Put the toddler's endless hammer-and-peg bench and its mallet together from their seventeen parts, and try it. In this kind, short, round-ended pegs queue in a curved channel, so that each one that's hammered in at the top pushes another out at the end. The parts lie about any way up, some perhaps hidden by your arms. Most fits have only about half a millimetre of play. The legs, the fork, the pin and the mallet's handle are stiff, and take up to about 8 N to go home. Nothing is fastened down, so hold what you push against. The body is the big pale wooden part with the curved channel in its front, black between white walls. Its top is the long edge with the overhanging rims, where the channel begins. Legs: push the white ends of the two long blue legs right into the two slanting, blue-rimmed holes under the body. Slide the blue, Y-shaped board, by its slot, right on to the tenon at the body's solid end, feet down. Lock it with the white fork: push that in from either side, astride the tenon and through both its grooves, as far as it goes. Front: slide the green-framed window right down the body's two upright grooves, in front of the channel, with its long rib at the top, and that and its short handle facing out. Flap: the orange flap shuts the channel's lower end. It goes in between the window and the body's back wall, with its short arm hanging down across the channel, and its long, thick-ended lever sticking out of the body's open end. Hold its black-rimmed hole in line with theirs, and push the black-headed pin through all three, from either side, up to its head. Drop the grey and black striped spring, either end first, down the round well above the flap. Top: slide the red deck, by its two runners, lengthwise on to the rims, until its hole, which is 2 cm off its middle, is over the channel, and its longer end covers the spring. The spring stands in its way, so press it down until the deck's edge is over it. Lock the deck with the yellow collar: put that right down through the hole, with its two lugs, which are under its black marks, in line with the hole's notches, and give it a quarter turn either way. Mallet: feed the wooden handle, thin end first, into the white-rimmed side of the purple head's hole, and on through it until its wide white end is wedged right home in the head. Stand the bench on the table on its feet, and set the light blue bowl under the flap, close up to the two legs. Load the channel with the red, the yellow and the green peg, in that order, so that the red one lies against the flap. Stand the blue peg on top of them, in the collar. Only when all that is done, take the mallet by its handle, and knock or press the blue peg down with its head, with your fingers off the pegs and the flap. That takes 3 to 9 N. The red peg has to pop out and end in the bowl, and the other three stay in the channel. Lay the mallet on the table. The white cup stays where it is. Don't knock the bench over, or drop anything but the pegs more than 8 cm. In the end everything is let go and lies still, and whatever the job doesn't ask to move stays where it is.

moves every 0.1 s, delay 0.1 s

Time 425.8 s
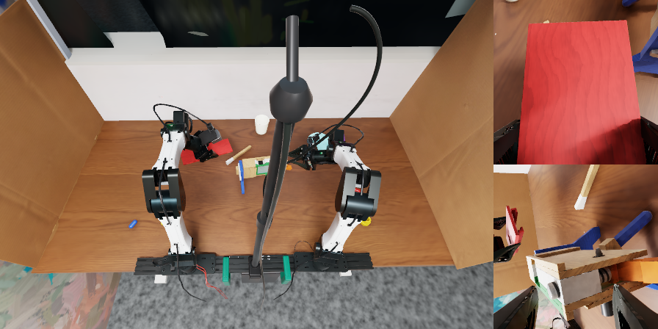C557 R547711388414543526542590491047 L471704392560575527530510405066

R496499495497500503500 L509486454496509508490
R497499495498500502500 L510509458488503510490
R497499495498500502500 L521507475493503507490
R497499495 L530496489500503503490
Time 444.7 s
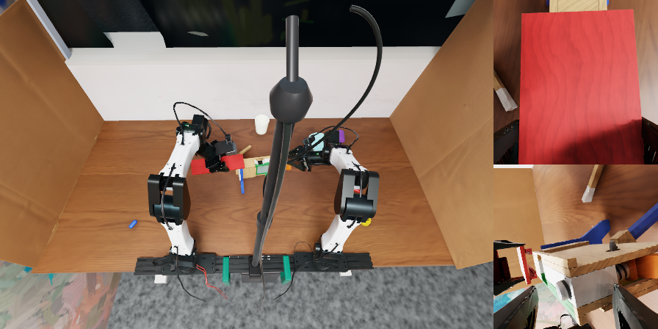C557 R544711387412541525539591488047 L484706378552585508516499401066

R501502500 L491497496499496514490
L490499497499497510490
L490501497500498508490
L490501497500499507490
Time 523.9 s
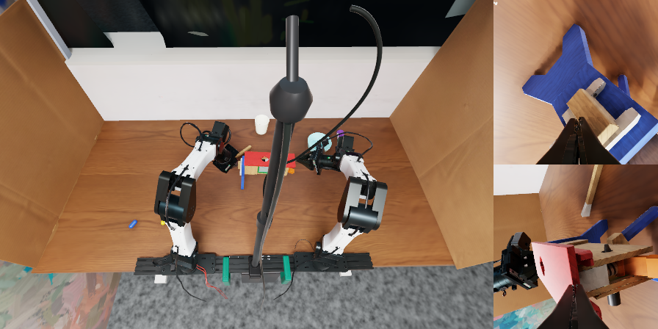C557 R554708385416539538535592484000 L493718386541588522562455564000

R495505500498501498500 L505503499
R496505499497500498500 L505503499
R498506499497501498500 L504504498
R499505499498501498500 L503504498
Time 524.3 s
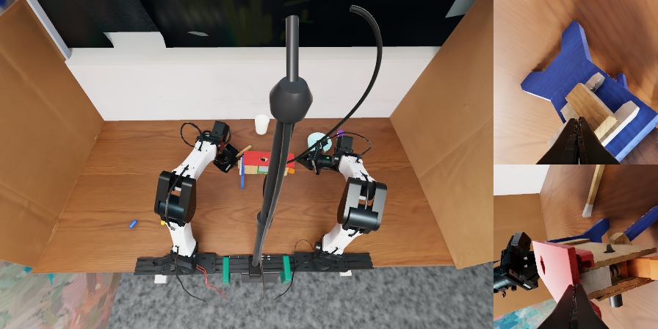C557 R553708385416539538535592484000 L494717386542588522562454564000

R499505499498501498500 L502504498
R499505499498500498500 L502504499
R500505500498500498500 L500504499
R500505500 L500503499
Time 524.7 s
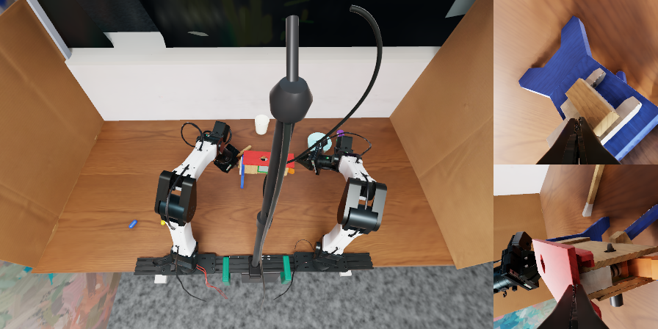C557 R553708385416539538535592484000 L495718386543588521562454564000

R500505500 L499502499
R500504500 L499502499
R500504501 L499502499
R500504501 L499502499
R500504501 L499502499
R501504501 L499502499
R501504501 L499502499
R501504501 L499502499
R501504501
R501504501
R500504501
R500504501
R499504501
R498504501
R498504501
R499504501
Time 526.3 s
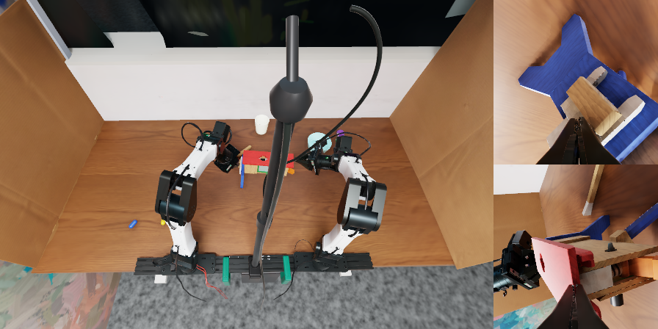C557 R552708384416539537535592484000 L495718386543588521562454564000

R500504501
R500504501
R500504501
R500504501
R500504501
R501504501
R501504501
R501504501 L498500501
R501504501 L498500501
R501504501 L498500501
R501504501 L498500501
R501502500 L500499501
R500500500500500500500 L501499500
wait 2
R507497500502500499500 L489496498501503500500
R513494500504499498500 L476493497503506499500
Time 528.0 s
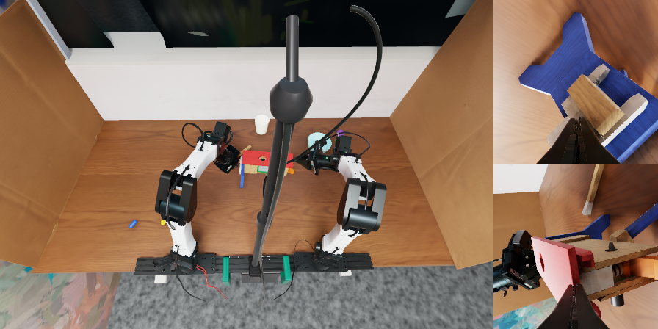C557 R552708384416539537536592484000 L495718385543588520562454564000

R518490500505499498500 L462491494503506499500
R522487503506499499500 L450488493503505500500
R527487507507500498500 L453475495504502500500
R529480511511500497500 L459466498504501499500
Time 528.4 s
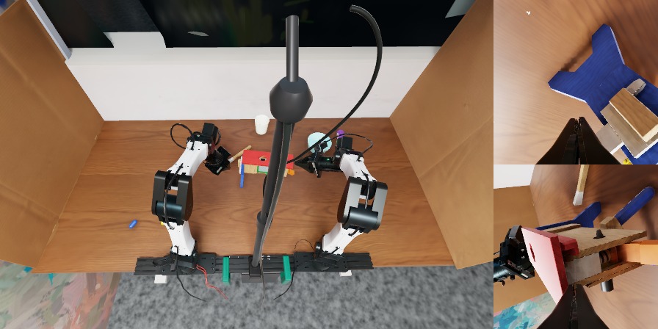C557 R555710380416544532539589477000 L482720383544588516563457565000

R535480507512501489500 L478459504505500499500
R541483503510502481500 L494453513508500499500
R547488496508504472500 L502461512508501499500
R550490491507505465500 L501474507506501499500
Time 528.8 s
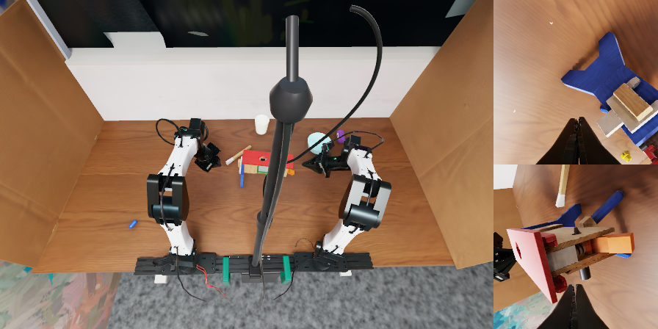C557 R564710378425558531552582476000 L477711384544588518562456565000

R552487486507506461500 L500484502504500500500
R554484484507507459500 L500486502504500500500
R556483481506508459540 L499486502504500500500
R557483477504509460540 L499486502504500500500
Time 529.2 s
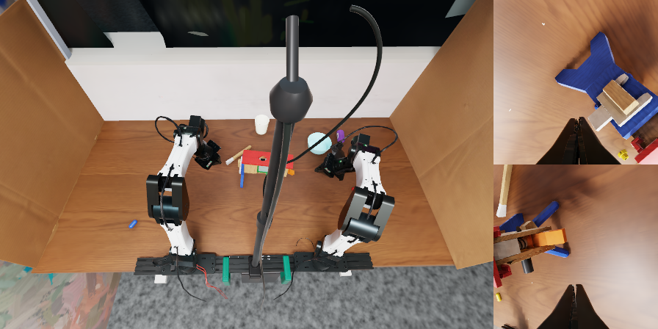C557 R577710371455583534580554474017 L477711384545588517562456565000

R557482472502511461540 L499486502504500500500
R557482468500512463521 L499488502503500500500
R552482466499512467511 L499491500
R548481467499512470500 L499495500
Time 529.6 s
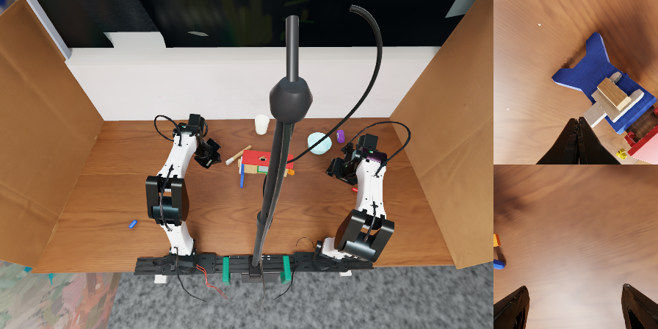C557 R592705362494593537593519467059 L477708385545587519562454564000

R535482473501510478500 L499498500
R525483479502508485500
R515488487503505492500
R510492493503503497500
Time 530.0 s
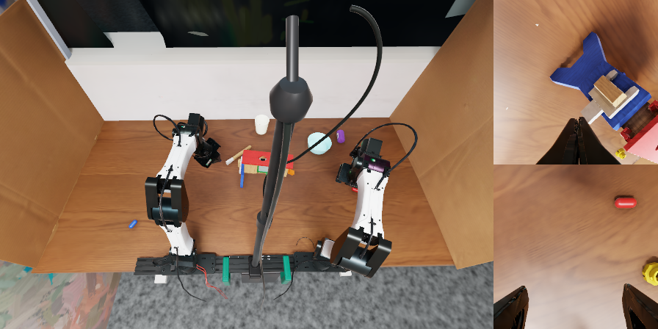C557 R600701355516592536592499461059 L477707385545587520562454564000

R506494497503502499500
R504494499503502501500
R503494500504502501500
R502494500504501502500
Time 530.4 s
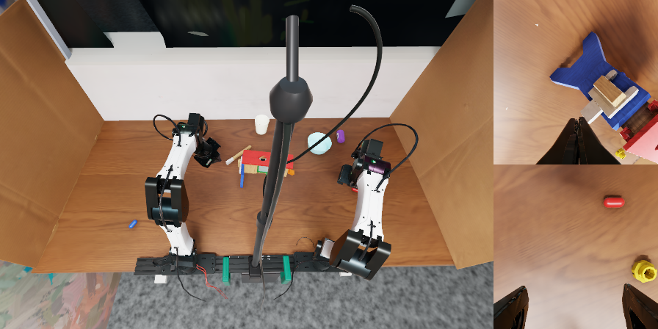C557 R601701354518592535592497460059 L477707385545587520562454564000

R501494501504501502500
R500495502503500501500
R498497503
R499497503
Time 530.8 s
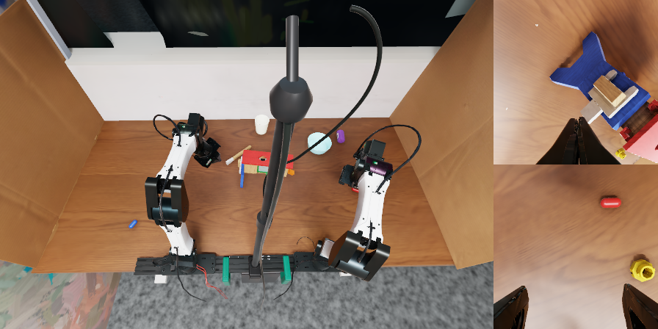C557 R602700353518592536591498459059 L477707385545587520562454563000

R499497502
R500497502
R501497502
R501498502
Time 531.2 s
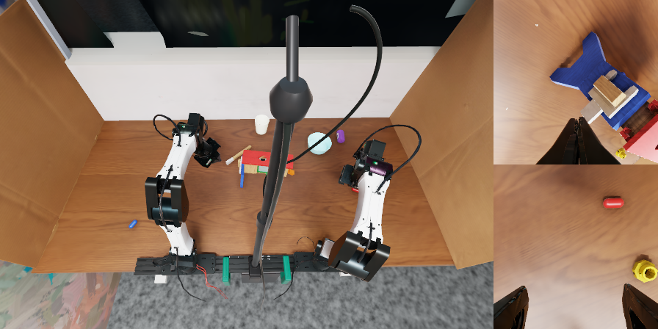C557 R601700354517592537591499459059 L477707385545587520562454563000

R501498501
R501498501
hold
hold
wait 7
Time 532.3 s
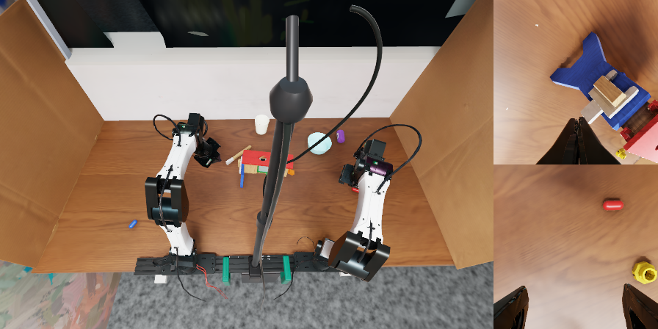C557 R602699354517591537591499459059 L477707385545587520562454563000

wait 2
R507507498499510505500
R514514497498521509500
R522523494496530512500
R525529493496534514500
R527532489495536514500
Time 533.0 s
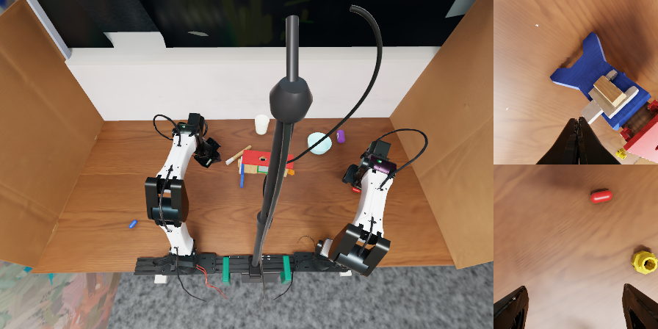C557 R609704353518594530579505438059 L477707385545587520562454563000

R526535485494537515500
R524538481493538515500
R522540479493538515500
R520541476493538514500
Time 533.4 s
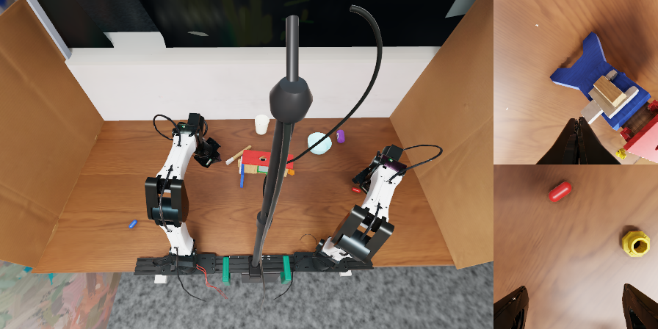C557 R619712348516597519549509413059 L477707385545587520562454563000

R517543473493538515500
R514545470492538515500
R512545469492537515500
R508545470492533514500
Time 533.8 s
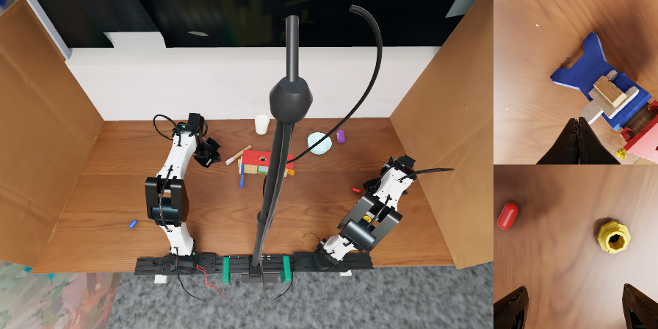C557 R628722341510599509511508401059 L477707385545587520562454563000

R505544471492529513500
R499545477494519510500
R494547483495510508500
R489536488496504507500
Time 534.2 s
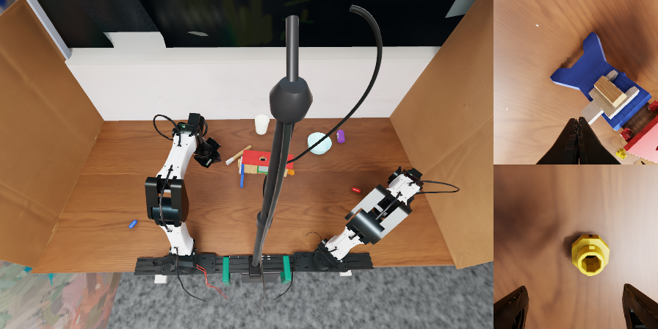C557 R632734335505600504488505401059 L477707385545587520562454564000

R487524489496502506500
R488514491497502505500
R489512492497502505500
R488512492497502505500
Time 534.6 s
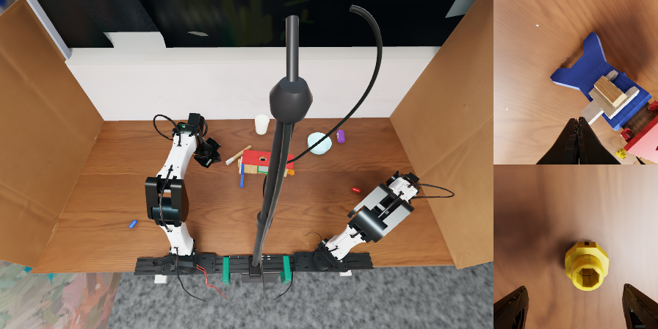C557 R632737335504600503487503401059 L477707385545587520562454564000

R488512492497501505500
R490510493497501504500
R494506496498501502500
R497503498
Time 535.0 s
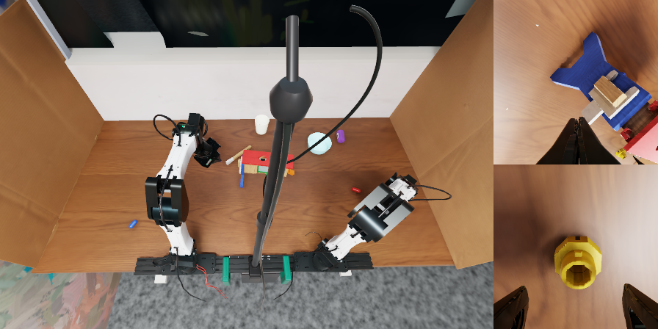C557 R629739333501600501486501401059 L477707385545587520562454564000

R499502499
hold
hold
hold
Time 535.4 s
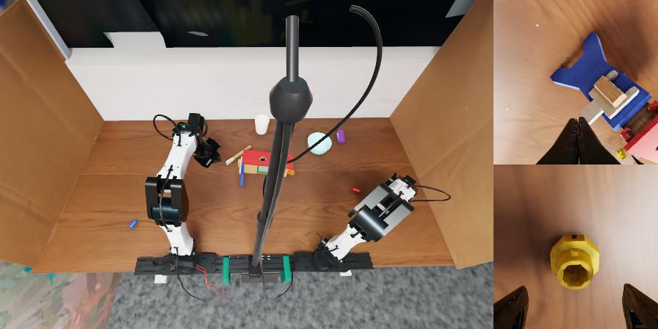C557 R629740333500600500485500401059 L477707385545587520562454564000

hold
R501509499
R501518499
R500524498
R500524498499499501500
R501520498
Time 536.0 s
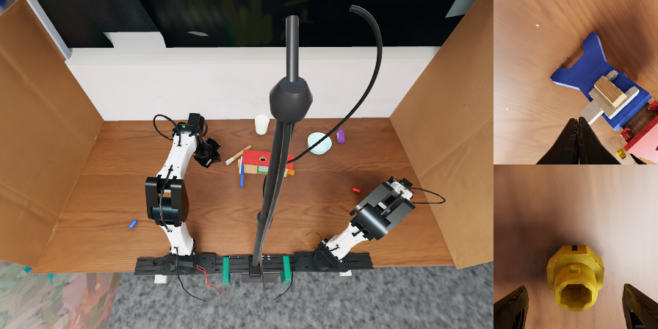C557 R629747333500600500485500401059 L477707385545587520562454564000

R501518498
R501510498
R501504499
hold
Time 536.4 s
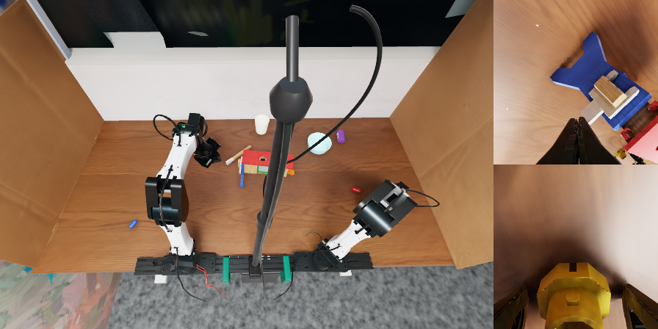C557 R629751333500600500485500401059 L477707385545587520562454564000

R501501499
R501501499
R501501499
R501501499
R501501499
R501501499
R501501499
R501501499499499499466
R501501499499499499466
R501501498499499499484
